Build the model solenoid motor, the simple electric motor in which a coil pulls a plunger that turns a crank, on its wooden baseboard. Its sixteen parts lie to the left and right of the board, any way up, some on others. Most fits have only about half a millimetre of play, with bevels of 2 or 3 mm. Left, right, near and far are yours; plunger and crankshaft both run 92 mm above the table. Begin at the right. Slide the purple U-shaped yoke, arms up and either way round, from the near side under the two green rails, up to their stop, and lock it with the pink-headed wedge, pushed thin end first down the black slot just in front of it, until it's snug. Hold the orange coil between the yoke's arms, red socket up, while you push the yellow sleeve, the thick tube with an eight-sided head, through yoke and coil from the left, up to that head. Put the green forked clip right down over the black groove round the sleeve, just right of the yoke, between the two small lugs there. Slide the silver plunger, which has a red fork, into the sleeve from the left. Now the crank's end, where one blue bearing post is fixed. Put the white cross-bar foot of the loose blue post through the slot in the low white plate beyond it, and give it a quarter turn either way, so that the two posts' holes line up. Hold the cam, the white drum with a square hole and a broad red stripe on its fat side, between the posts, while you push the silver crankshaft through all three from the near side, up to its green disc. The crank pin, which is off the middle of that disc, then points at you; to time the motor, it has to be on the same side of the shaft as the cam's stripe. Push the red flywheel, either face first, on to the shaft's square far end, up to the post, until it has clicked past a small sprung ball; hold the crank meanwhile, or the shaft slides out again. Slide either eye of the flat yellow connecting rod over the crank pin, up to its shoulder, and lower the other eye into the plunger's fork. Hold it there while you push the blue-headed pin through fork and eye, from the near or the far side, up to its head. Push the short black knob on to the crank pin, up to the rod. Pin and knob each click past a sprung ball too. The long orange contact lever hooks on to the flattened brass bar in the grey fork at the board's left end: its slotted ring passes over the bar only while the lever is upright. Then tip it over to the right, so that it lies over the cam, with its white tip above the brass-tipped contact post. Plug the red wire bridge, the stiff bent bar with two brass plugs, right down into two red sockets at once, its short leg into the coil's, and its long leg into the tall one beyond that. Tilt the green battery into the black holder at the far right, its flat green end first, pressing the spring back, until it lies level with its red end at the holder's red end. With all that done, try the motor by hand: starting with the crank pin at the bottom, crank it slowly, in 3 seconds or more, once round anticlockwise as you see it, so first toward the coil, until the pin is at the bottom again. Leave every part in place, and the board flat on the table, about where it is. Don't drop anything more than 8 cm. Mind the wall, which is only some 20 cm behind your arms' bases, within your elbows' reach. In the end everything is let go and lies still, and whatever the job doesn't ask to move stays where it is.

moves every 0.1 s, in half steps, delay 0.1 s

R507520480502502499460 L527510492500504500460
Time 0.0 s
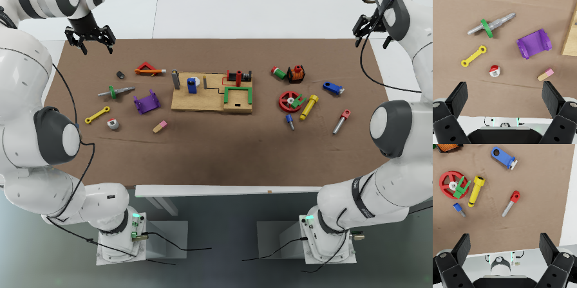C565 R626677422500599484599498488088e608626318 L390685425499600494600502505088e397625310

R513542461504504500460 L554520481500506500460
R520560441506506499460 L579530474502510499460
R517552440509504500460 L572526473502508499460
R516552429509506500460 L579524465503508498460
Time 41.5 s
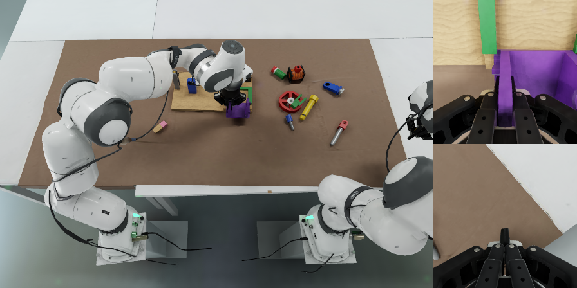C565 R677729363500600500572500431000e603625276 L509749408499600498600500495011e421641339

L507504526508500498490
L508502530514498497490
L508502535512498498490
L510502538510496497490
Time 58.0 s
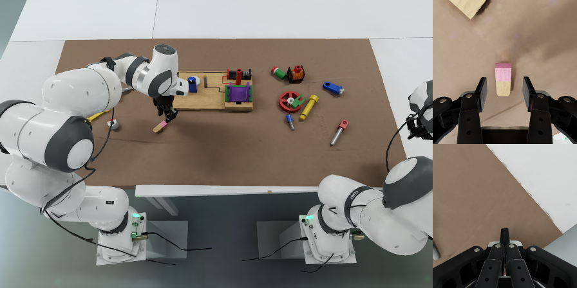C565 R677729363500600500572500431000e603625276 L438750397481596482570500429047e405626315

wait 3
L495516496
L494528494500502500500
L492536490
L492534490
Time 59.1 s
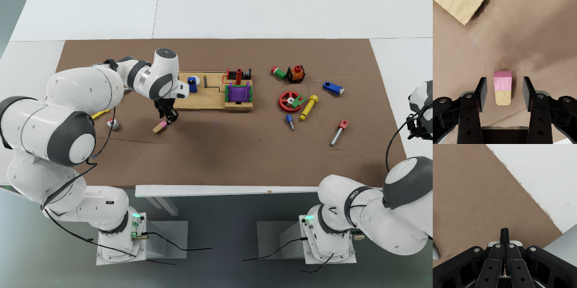C565 R677729363500600500572500431000e603625276 L438755396482596481569499428047e405627318

L487524489
L487524489
L488520491
L490516490
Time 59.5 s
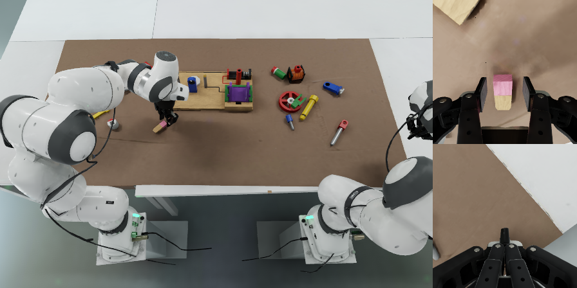C565 R677729363500600500572500431000e603625276 L438758396482596481569499428047e405628319

L491510491
L492506493
L490504494
L490504494
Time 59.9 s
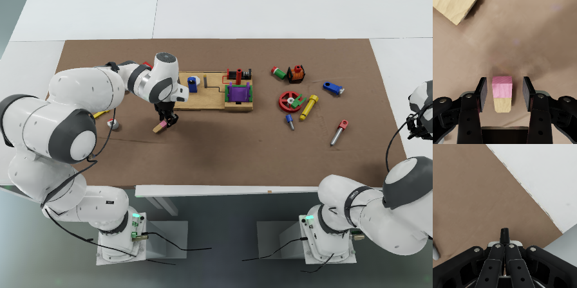C565 R677729363500600500572500431000e603625276 L438759396482596481569499428047e405628320

L492504493
L492502493
L494498497
L495494498
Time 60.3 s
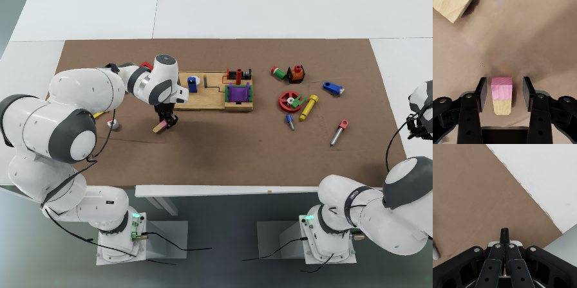C565 R677729363500600500572500431000e603625276 L437761395482596481569499428047e405628320

L496492500
L497492499
L499492498503500501460
L499492498500500500460
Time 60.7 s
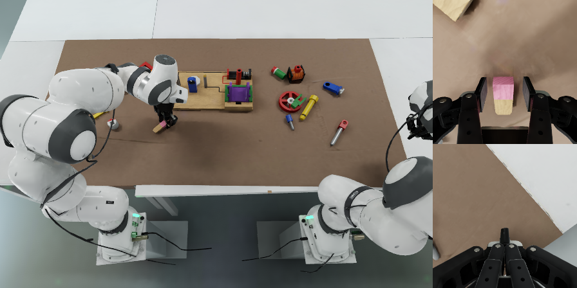C565 R677729363500600500572500431000e603625276 L437761395482597482570500428046e405628319

L498496497500500500460
L500498496500500500470
L501500497500500500476
L501500497500500500476
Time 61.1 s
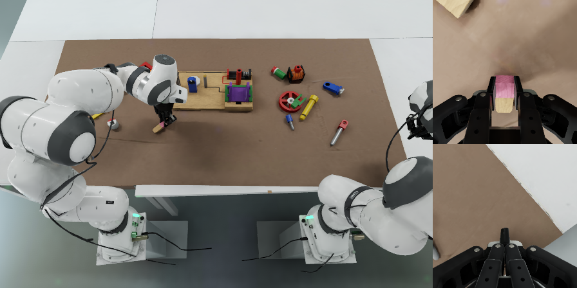C565 R677729363500600500572500431000e603625276 L436760395481597482570500428024e405627318

L502500499500500500476
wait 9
L505474502502498503490
L508450502504496507490
L522436506512492518490
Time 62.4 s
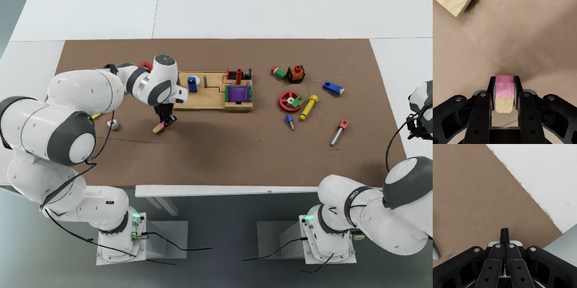C565 R677729363500600500572500431000e603625276 L437759395481597483570501428024e405627317

L535428510518486529490
L551432513527484536490
L563440515531482535490
L570448518535482533490
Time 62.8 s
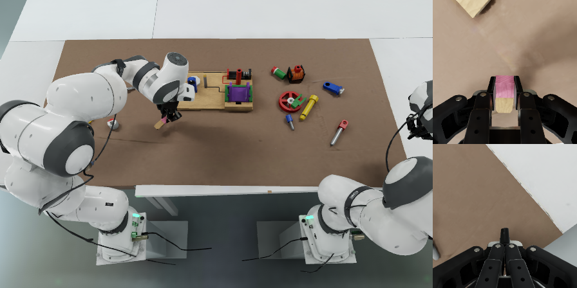C565 R677729363500600500572500431000e603625276 L441750396469595492574518435024e407626313

L572452522537482530490
L575456527539482524490
L580462529539484522490
L586468532540484519490
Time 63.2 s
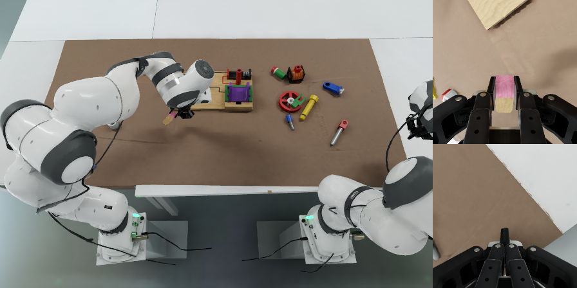C565 R677729363500600500572500431000e603625276 L451741397455589510574543449024e410626311

L592474533541486516490
L597480535543488511490
L599484534542488506490
L599486534543490503490
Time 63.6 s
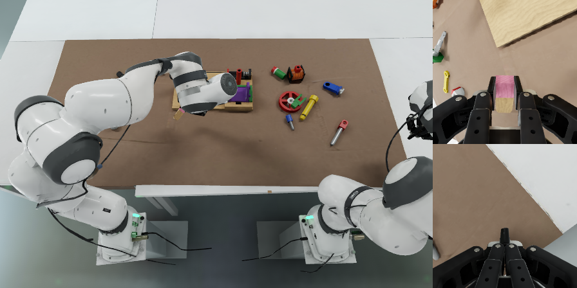C565 R677729363500600500572500431000e603625276 L463734400448580530573559467024e413627313

L599486534544492501490
L599488534544494496490
L598490532544494494490
L594492533545496491490
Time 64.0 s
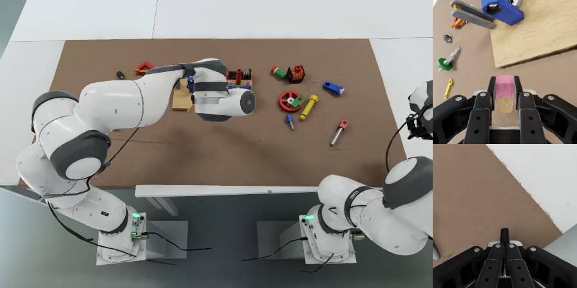C565 R677729363500600500572500431000e603625276 L476729404448570549575565486024e417629317

L591494532544496489490
L590498530544498485490
L588500531542500481490
L584504531541502479490
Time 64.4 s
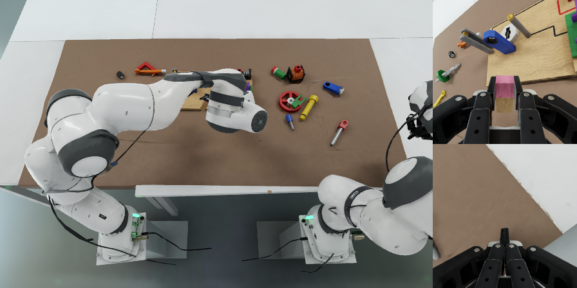C565 R677729363500600500572500431000e603625276 L489725407454559567580560502024e422632319

L580504533540504478490
L577508531539506476490
L575510532537508472490
L569516530535510472490
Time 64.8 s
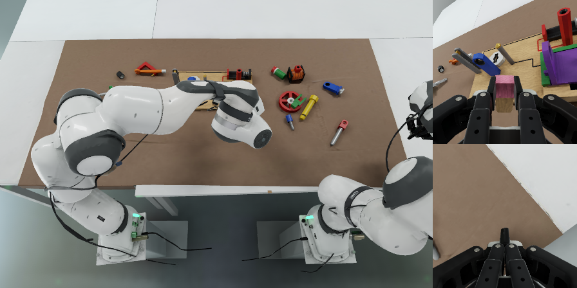C565 R677729363500600500572500431000e603625276 L500723409465547581588547511024e425633321

L565520530534512470490
L559526527530514467490
L553528525530516467490
L548530524527518467490
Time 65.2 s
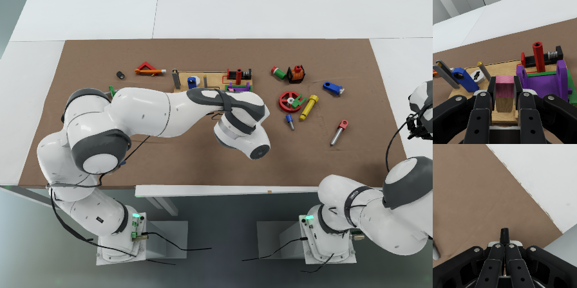C565 R677729363500600500572500431000e603625276 L510722412478534591595529512024e428635323

L544532521526520465490
L539540522523522464490
L535548522521522463490
L524558519513514474490
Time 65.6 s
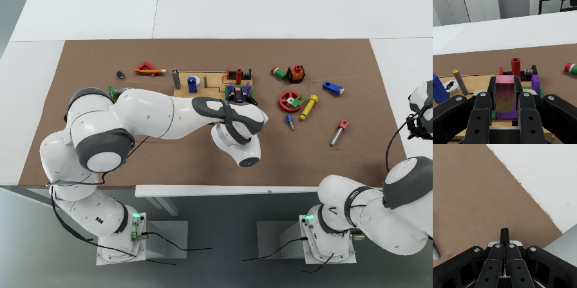C565 R677729363500600500572500431000e603625276 L517723414495522597600509503024e429636324

L513562516506508485490
L511558515502502495490
L508548514
L506542515
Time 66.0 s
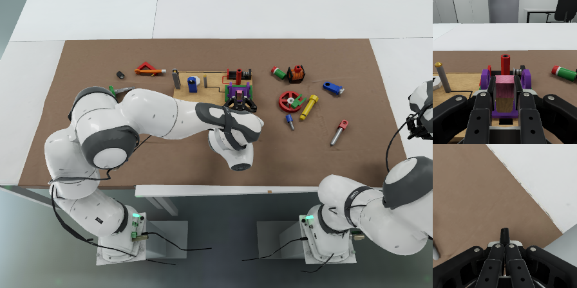C565 R677729363500600500572500431000e603625276 L519729414503518598600500497024e430638326

L504538516
L504538516
L505538518
L505536518
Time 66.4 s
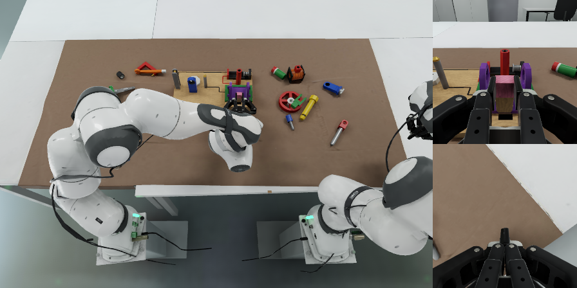C565 R677729363500600500572500431000e603625276 L519732414503518598600499497024e431639328

L505532518
L505526518
L505522518
L507518517
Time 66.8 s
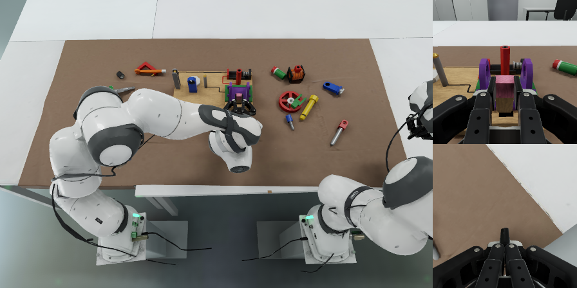C565 R677729363500600500572500431000e603625276 L519734415503518598600499497024e432640329

L507518517
L507516512
L505510509
L502502503
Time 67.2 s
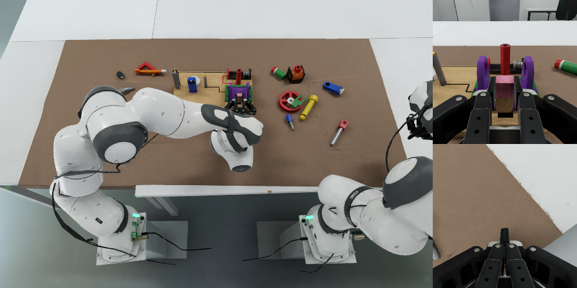C565 R677729363500600500572500431000e603625276 L519736416502518598600500498024e434642331

L500496500
L499492498
L498492497
L498494497
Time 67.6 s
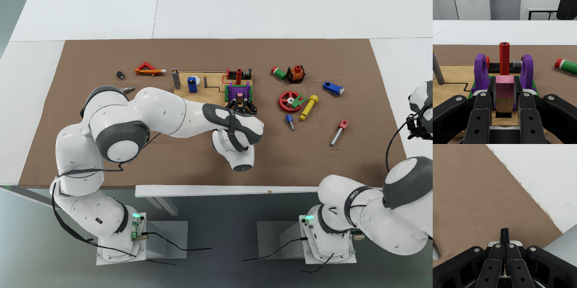C565 R677729363500600500572500431000e603625276 L520737417501518598600499499024e434643332

L498494497
L498498497
L498502497
L498506497
L498510497
L498510497
L498510497
L496510497
L496510497
L496510497
L496508497
L497504499
hold
